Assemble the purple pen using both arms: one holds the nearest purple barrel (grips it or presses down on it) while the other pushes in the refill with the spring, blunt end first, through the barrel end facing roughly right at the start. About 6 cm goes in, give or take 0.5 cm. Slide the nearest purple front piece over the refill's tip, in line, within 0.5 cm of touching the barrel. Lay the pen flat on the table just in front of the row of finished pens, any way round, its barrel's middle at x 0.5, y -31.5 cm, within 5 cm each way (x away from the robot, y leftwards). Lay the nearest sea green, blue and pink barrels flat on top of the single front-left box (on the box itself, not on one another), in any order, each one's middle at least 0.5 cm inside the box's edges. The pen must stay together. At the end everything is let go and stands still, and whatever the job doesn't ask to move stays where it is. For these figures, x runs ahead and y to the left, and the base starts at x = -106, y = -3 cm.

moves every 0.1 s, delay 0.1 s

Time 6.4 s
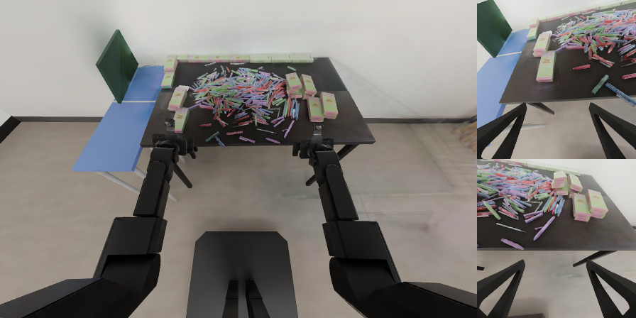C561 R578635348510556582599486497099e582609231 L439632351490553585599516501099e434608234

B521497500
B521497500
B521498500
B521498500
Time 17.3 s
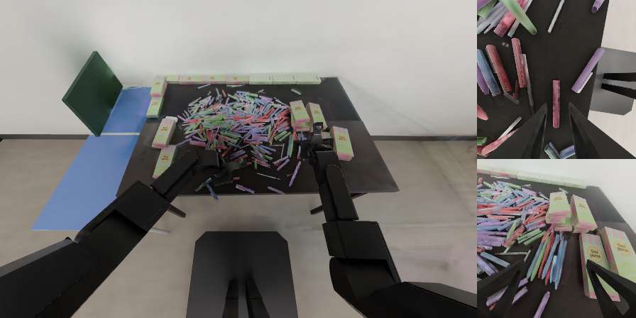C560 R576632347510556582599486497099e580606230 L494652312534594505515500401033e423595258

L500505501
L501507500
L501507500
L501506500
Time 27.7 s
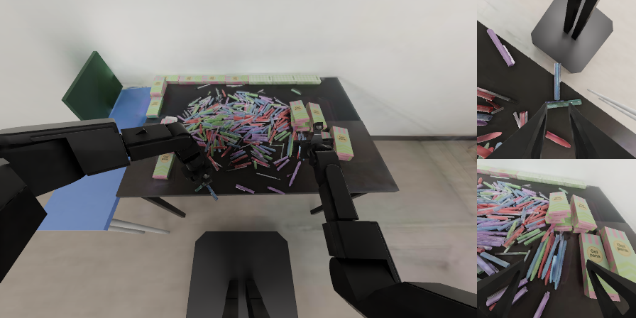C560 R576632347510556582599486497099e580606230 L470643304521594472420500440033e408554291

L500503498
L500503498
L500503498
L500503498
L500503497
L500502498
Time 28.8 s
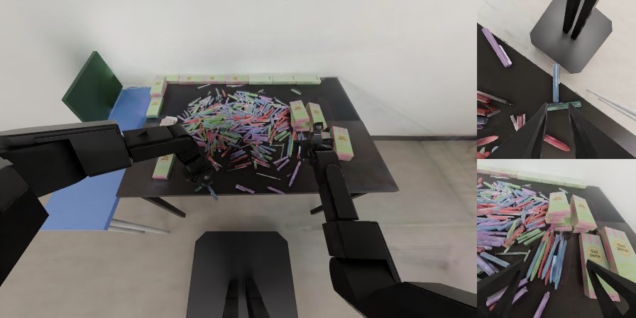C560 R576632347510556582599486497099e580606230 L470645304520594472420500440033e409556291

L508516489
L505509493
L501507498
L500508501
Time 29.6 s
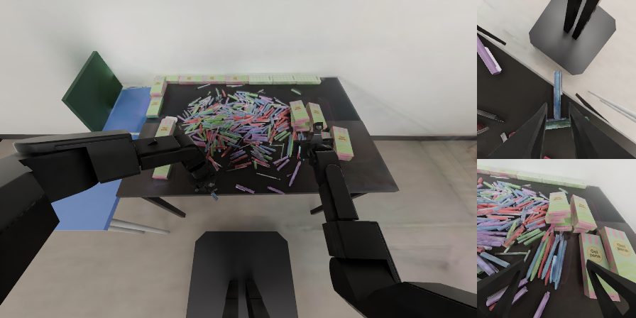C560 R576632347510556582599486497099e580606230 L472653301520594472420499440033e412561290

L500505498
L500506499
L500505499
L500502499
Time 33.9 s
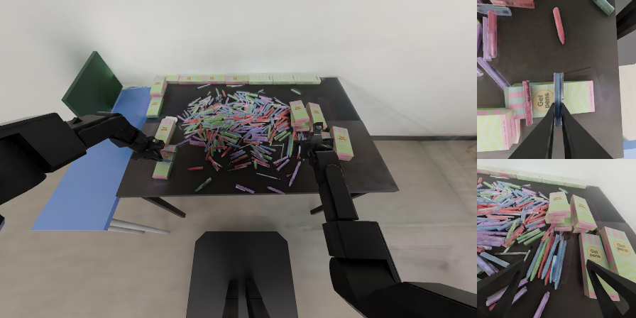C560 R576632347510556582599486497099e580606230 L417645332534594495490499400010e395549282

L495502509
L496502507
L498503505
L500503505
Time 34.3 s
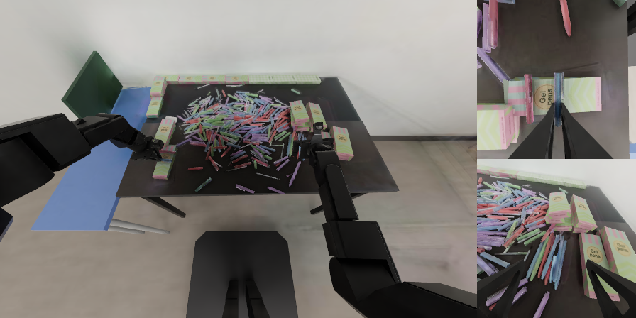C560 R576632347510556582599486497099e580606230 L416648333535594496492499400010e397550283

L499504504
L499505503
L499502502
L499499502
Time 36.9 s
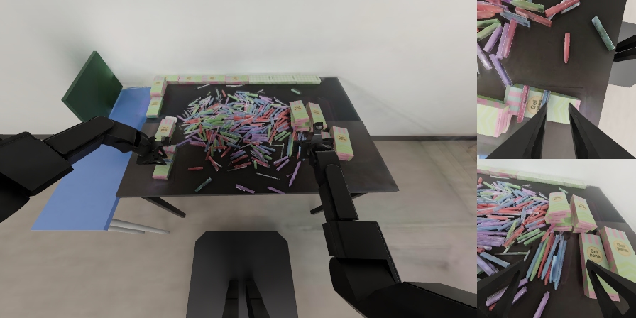C560 R576632347510556582599486497099e580606230 L428639323534594504518498402033e385554265

L524489481502487500500
L522490481501492499500
L526491476500492498500
L526489481502486499500
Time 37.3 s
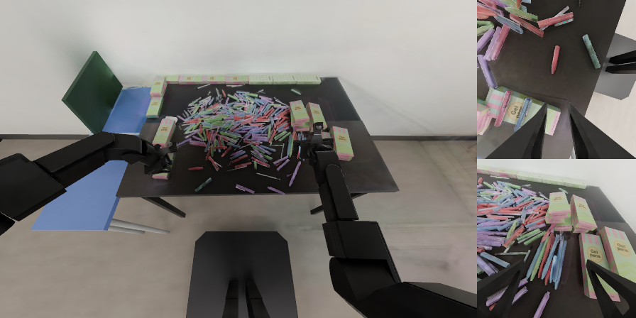C560 R576632347510556582599486497099e580606230 L437638318530594513540500408033e382557257

L524489478501492498500
L526491475500492498500
L526488481502486499500
L526488479501492498500e500511481
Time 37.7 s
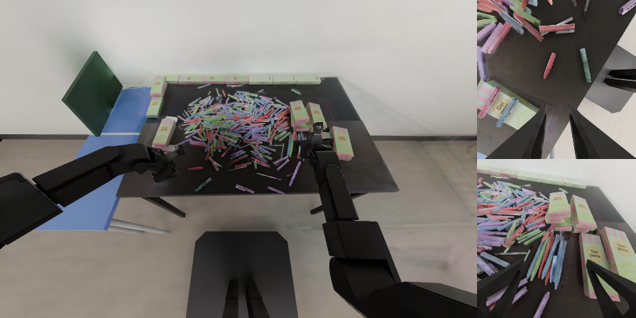C560 R576632347510556582599486497099e580606230 L443637312526594519555502417033e382560251

L529490475500493497500e503515481
L530489482502486497500
L533489482502491496500
L532500487501498496500
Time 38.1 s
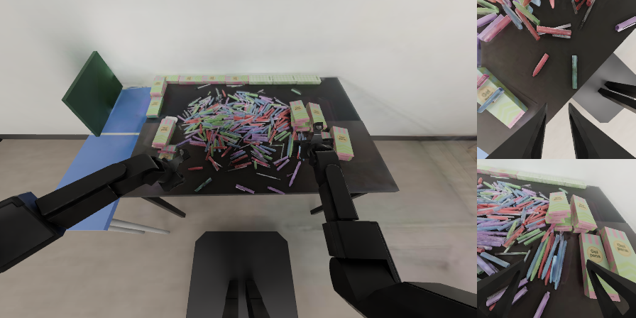C560 R576632347510556582599486497099e580606230 L452636302524594522567500426033e383566245

L521506499501498499500
L518510500
L513512498499498499500
L505509499
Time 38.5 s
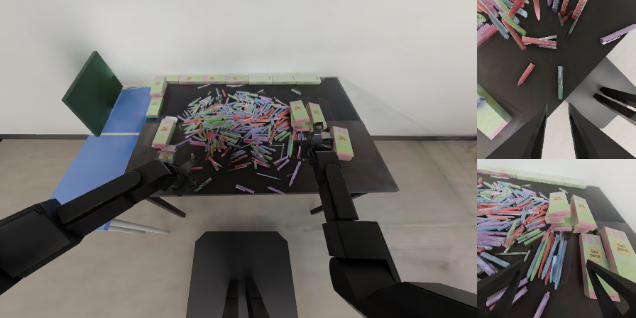C560 R576632347510556582599486497099e580606230 L459639303525594524569500428033e387572245

L503508500
L503507502
L503508502
L502507503
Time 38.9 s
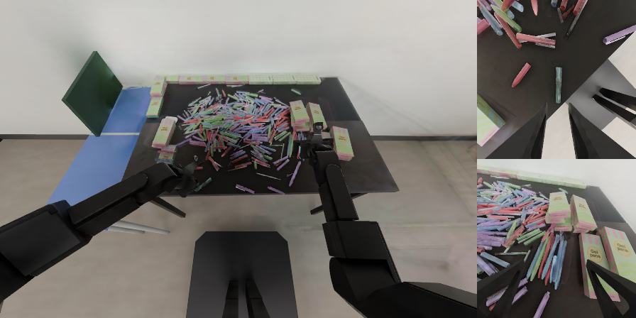C560 R576632347510556582599486497099e580606230 L460642303525594524570499429033e389575245

L502506504
L502505504
L502503504
L501500503
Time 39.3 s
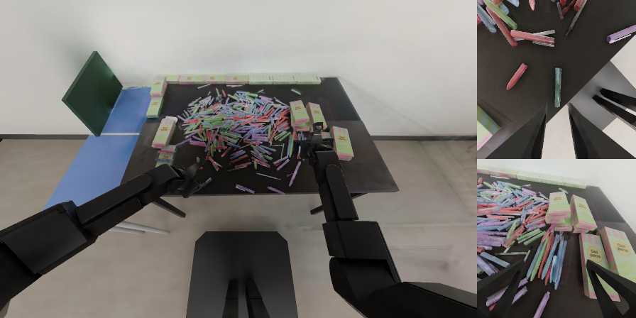C560 R576632347510556582599486497099e580606230 L461645303525594523570499429033e391576245

L500498503
L500497503
L500497503
L500497503
L500497503
L500497503
L500498503
L500498502
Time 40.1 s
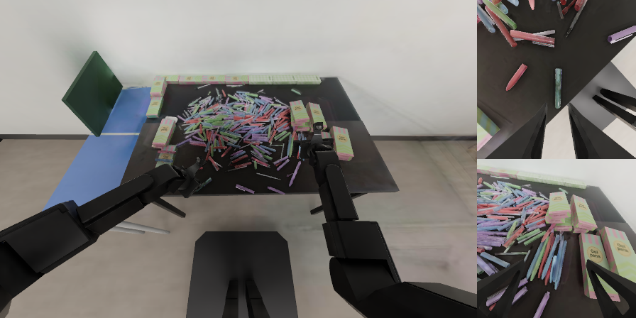C560 R576632347510556582599486497099e580606230 L461645303525594523570499429033e391576246

hold
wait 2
L505506503
L510512506
L509511505
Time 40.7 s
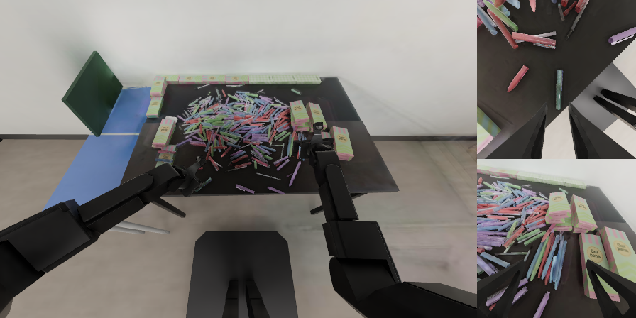C560 R576632347510556582599486497099e580606230 L463647305525594524570499429033e392577247

L507511503
L503511504
L505512504
L506510502
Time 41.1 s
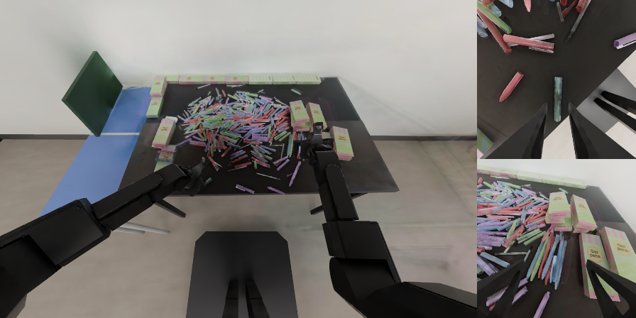C560 R576632347510556582599486497099e580606230 L465650306525594524570499429033e395579248

L502507501
L500507500
L500507500
L501508500
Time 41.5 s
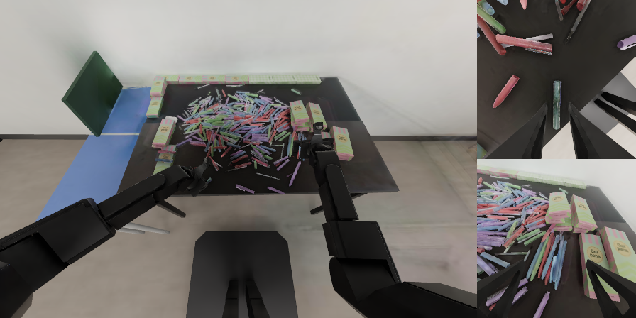C560 R576632347510556582599486497099e580606230 L465653307525594524570500429033e397581249

L501508500
L501508499
L500505500
L500503499
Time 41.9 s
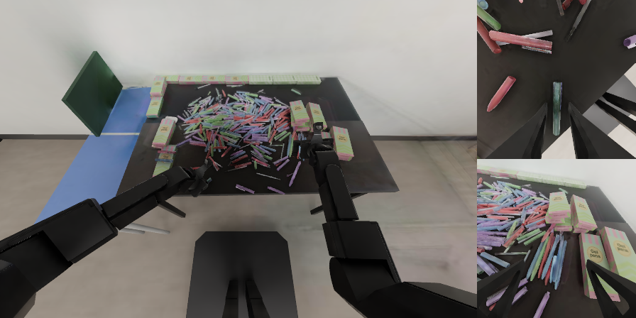C560 R576632347510556582599486497099e580606230 L465655307525594524570500429033e397581249

hold
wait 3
L501501499500500500494
L501500499500500500494
L500500499500500500488
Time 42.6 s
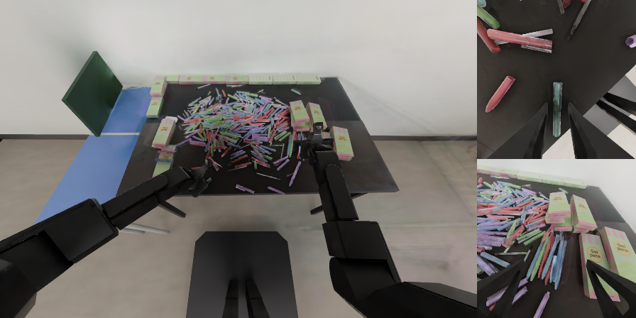C560 R576632347510556582599486497099e580606230 L466655307525594524570500429027e397581249

L500500499500500500488
L500500499500500500488
L500500499500500500490
L500500499500500500492
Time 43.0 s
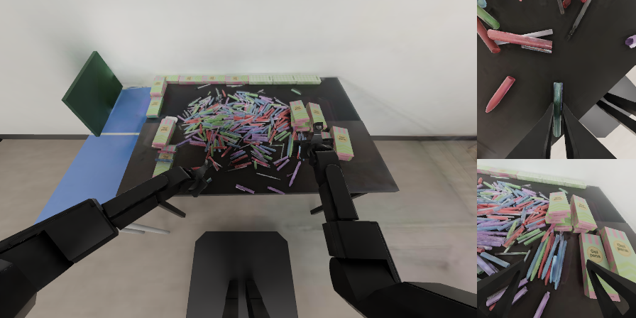C560 R576632347510556582599486497099e580606230 L466655307525594524570500429010e397581249

L500500499500500500494
L501500499500500500495
L500500499500500500495
L501500499500500500504
hold
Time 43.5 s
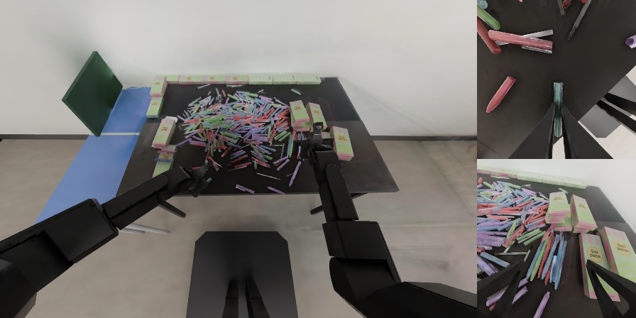C560 R576632347510556582599486497099e580606230 L466655307525594524570500429010e397581249

L500486499
L499472500
L490461505501506498500
L475459511502510499500
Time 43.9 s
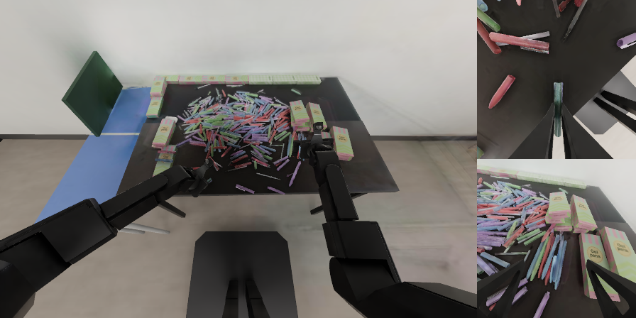C560 R576632347510556582599486497099e580606230 L467649305527594521567497426010e395578249

L459470520503512502500
L459481521503515501500
L458494518501516501500
L452501516499515503500
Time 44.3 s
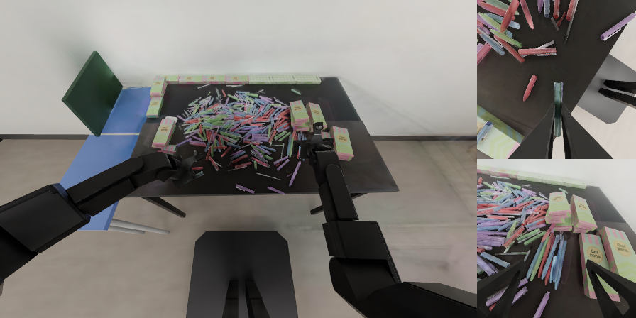C560 R576632347510556582599486497099e580606230 L454641311534593515544499410010e387566254

L450501516499515504500
L451500518500515503500
L451499518500514503500
L450500517500514503500
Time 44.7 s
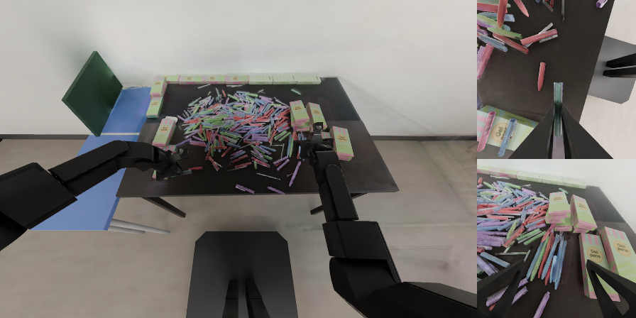C560 R576632347510556582599486497099e580606230 L441641315536593507521499402010e385559260

L451499517500514502500
L455498516500512502500
L470497513500506502500
L479501509500505501500
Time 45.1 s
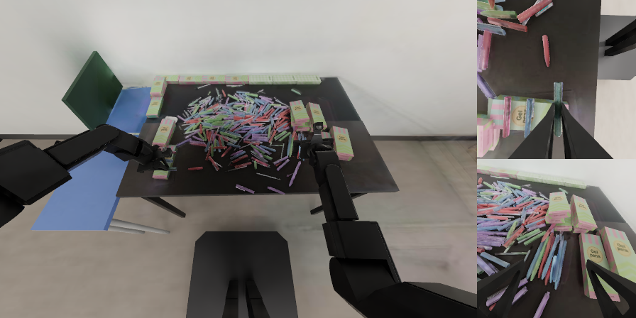C560 R576632347510556582599486497099e580606230 L425641320535594500500500400010e385553266

L483507505500507500500
L484508506499505501500
L487505507500504501500
L493502506
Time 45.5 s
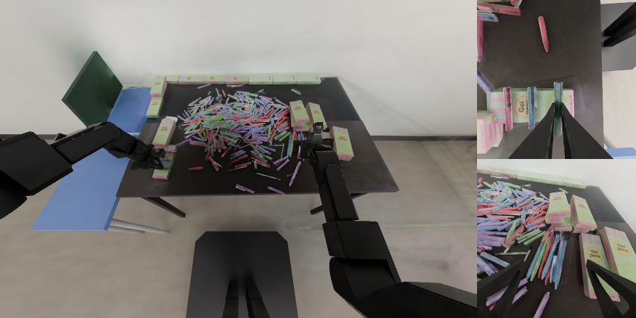C560 R576632347510556582599486497099e580606230 L420644321535594497492499400010e387552269

L495503504
L498505502
L500507502
L499507502
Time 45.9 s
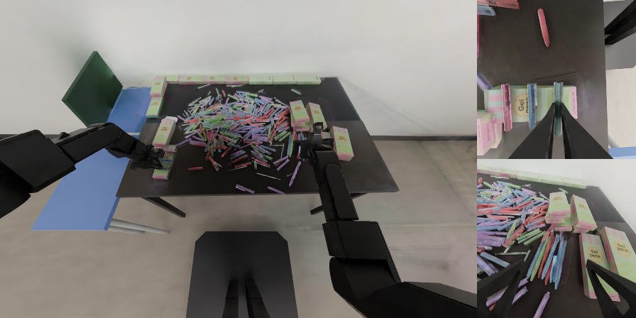C560 R576632347510556582599486497099e580606230 L419647322534594497492500400010e388552271

L498508501
L498507501
L499504500
hold
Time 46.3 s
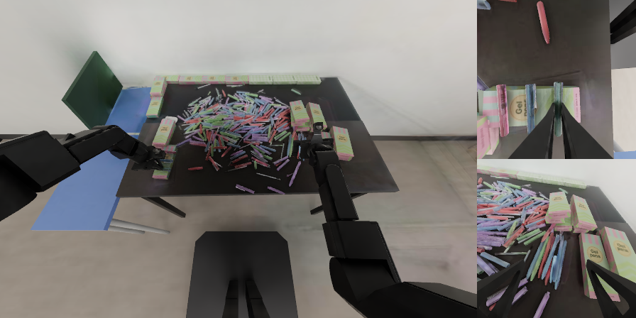C560 R576632347510556582599486497099e580606230 L419649322534594497492500400010e389553272

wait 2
L499499500
L499497500
L499497500
L499497500
L500497501500500500525
L500497500500500499525
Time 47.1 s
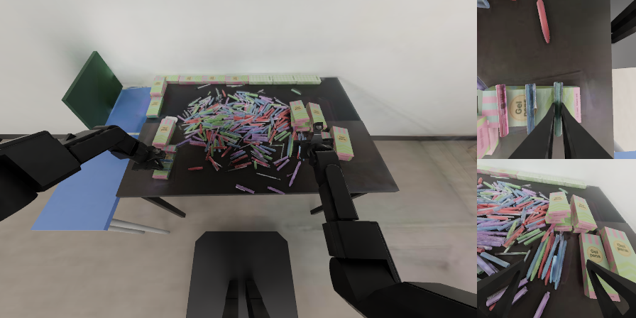C560 R576632347510556582599486497099e580606230 L419649322534594497492499400016e389553272

L500497501500500499517
L499498501
L499498502
L498497502
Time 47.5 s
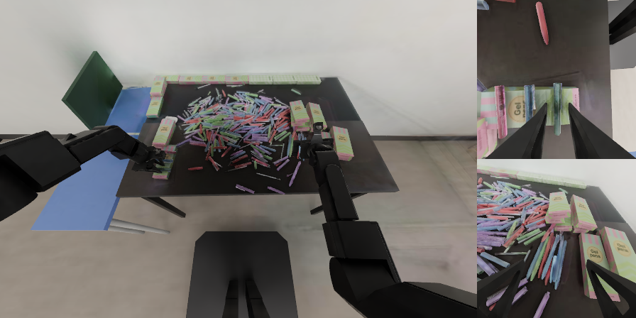C560 R576632347510556582599486497099e580606230 L419649322535594496492499400033e389553272

L499497502
L501483502
L504469501
L519467502503502499500
L528473501504504499500
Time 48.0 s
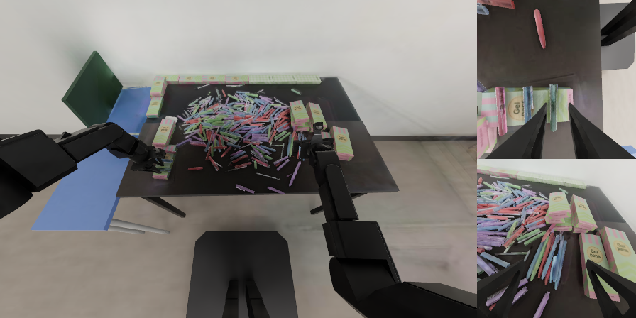C560 R576632347510556582599486497099e580606230 L421643321532594496493498400033e388552271

L539482495502506498500
L540490490501506498500
L543496488500506498500
L547497488500507497500
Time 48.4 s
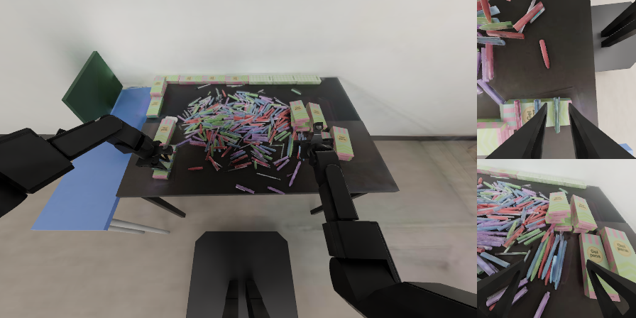C560 R576632347510556582599486497099e580606230 L433638319532595495488499401033e387552270

L533496493500505497500
L531495493500504498500
L532496492500504499500
L545497490500507497500
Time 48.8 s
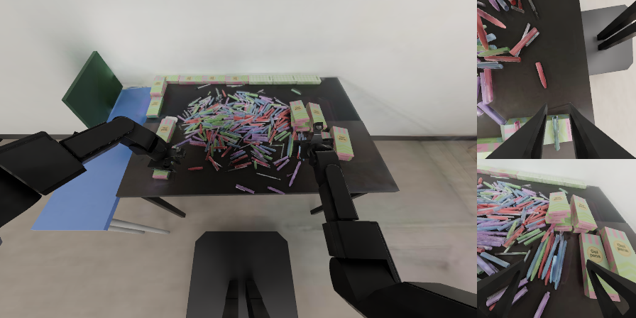C560 R576632347510556582599486497099e580606230 L444637317531595493483499401033e390556271

L535497491500505497500
L531497491500504498500
L531498488500505499500
L541499486500506499500
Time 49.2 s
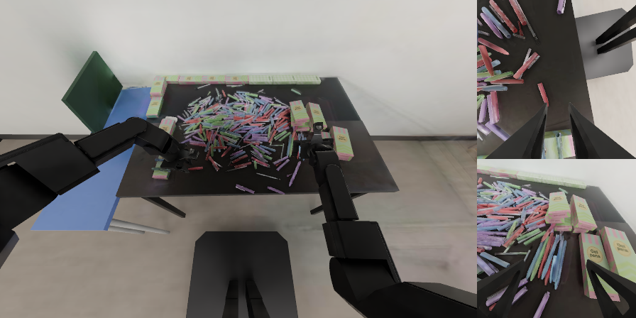C560 R576632347510556582599486497099e580606230 L455637316531595493478500402033e394559273

L535498488499505498500
L532498488499505498500
L532498489499505499500
L541497487500506498500
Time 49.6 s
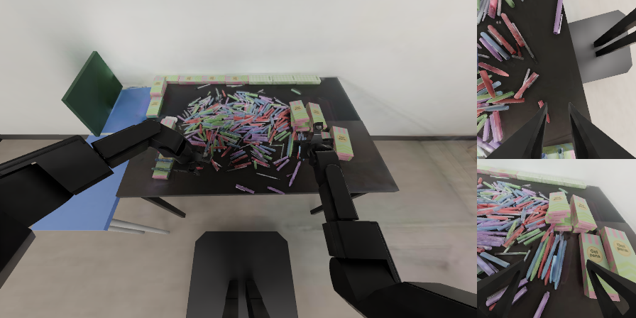C560 R576632347510556582599486497099e580606230 L466637313531595491474499404033e398562276

L534496490500505497500
L530495490500505498500
L531497489499504500500
L542496488500506498500
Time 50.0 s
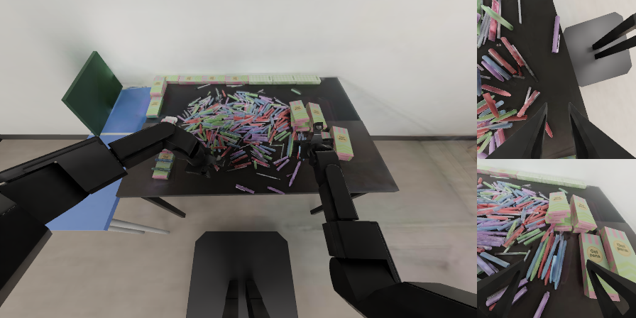C560 R576632347510556582599486497099e580606230 L478636310530595489470499405033e404566279

L534495490500506497500e517512505
L529495491500505498500e516511504
L532496492500503499500
L541497488499505498500
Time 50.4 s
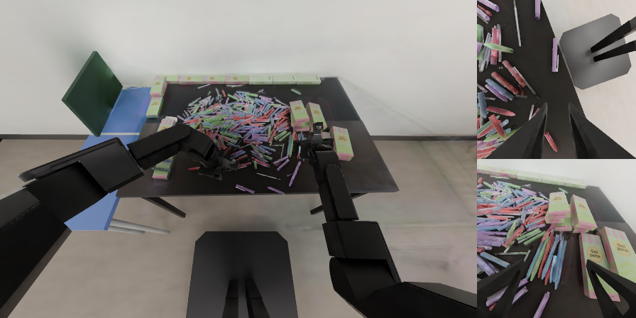C560 R576632347510556582599486497099e580606230 L490635308530595489464500407033e411570282

L531498489499505498500
L520506492
L514511494
L516515491
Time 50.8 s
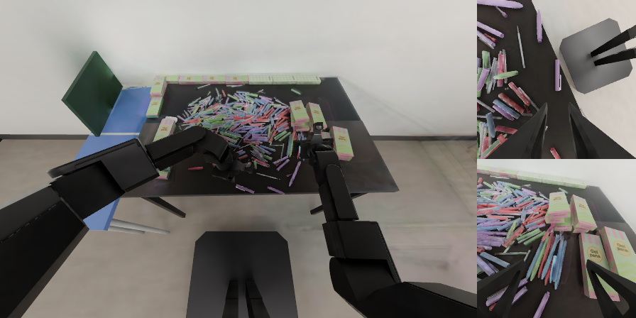C560 R576632347510556582599486497099e580606230 L501637305531594488460501408033e419573284

L516514488
L511512492498501500500
L506510495
L505509496
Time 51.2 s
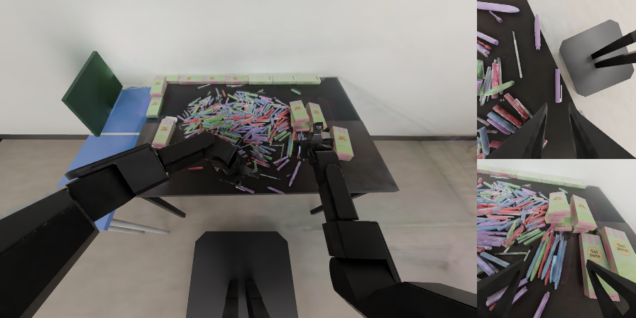C560 R576632347510556582599486497099e580606230 L505640304531594487460500409033e423576284

L504509494
L504510494
L504509495
L504509495
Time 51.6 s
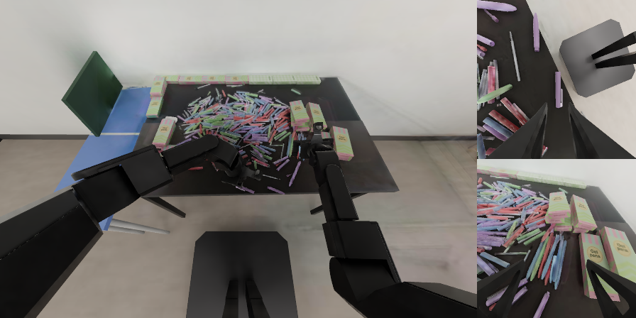C560 R576632347510556582599486497099e580606230 L507643303531594486459500409033e424577284

L502506495
L501504495
L500502496
L500502497
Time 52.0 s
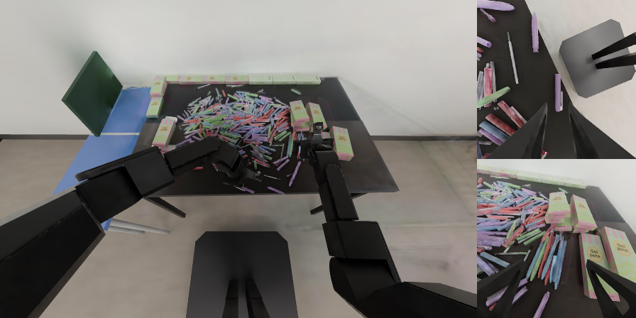C560 R576632347510556582599486497099e580606230 L507644302531594486460500409033e425578284

L500502497
L500502497
L500502497
L500502497
L500501497
L500501498
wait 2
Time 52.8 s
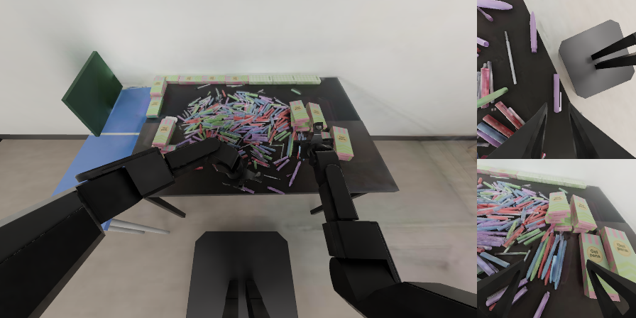C560 R576632347510556582599486497099e580606230 L507645302531594486460499409033e426578284

hold
L507505497
L512511495500499500500
L511509493
L507509493
L504509498500499500500
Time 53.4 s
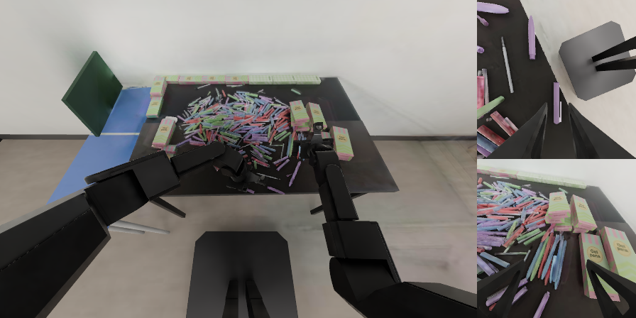C560 R576632347510556582599486497099e580606230 L511648300532594486460500408033e429580283

L506510498
L506509496500499500500
L503508498
L501507499
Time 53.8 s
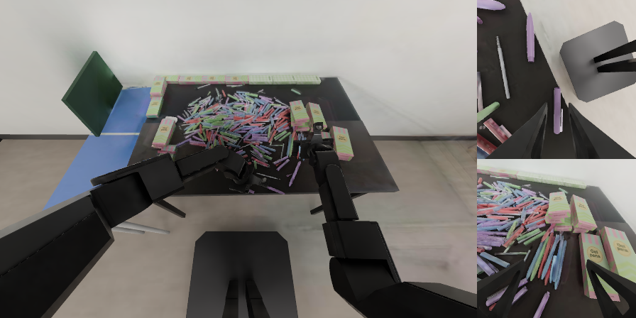C560 R576632347510556582599486497099e580606230 L513652299532594487461500408033e431582282

L500507500
L500504500
L500504499
L500505499
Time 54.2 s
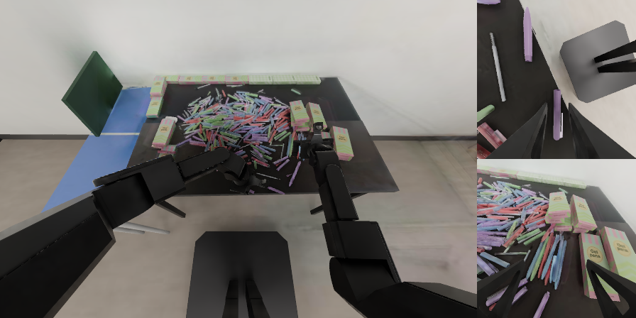C560 R576632347510556582599486497099e580606230 L513654299532594487461500408033e431582282

L500504499
hold
hold
hold
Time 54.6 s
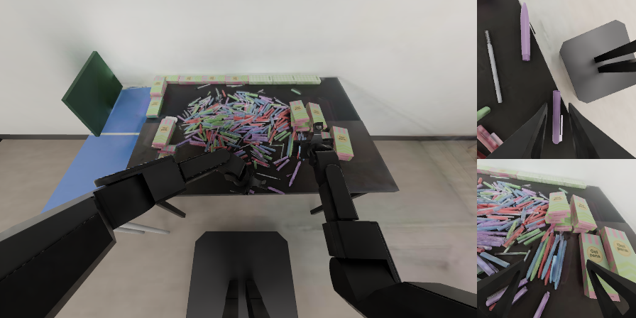C560 R576632347510556582599486497099e580606230 L513655299532594487461500408033e432583282

hold
L500499500500500500494
L500499500500500500494
L500499500500500500488
L500499500500500500488
L500499500500500500488
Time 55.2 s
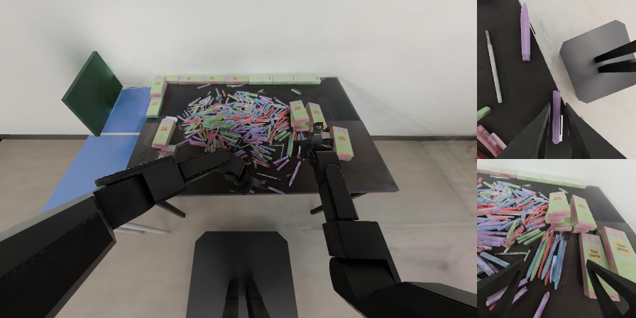C560 R576632347510556582599486497099e580606230 L513655299532594487461500408017e432583282

L500499500500500500490
L500499500500500500492
L500499500500500500494
L500499500500500500495
